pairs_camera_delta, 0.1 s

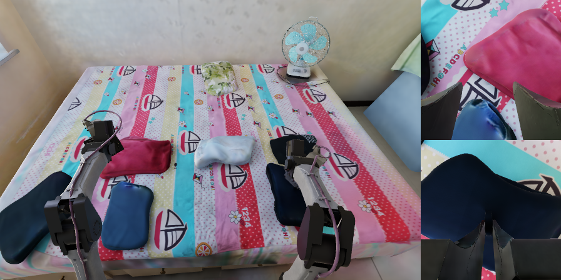R 363 180 868, 54 30 79, 53 61 -59, 9. L -455 52 913, -54 -4 84, 75 -47 46, 66. Camera 894, -1 -68 -73

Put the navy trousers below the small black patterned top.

R: position x=+79 y=-19 z=-11 rotation rx=+1.7 ry=-0.3 rz=-3.2 grip=-9 | L: position x=-63 y=+30 z=-69 rotation rx=+0.5 ry=-10.1 rz=-11.6 grip=+8
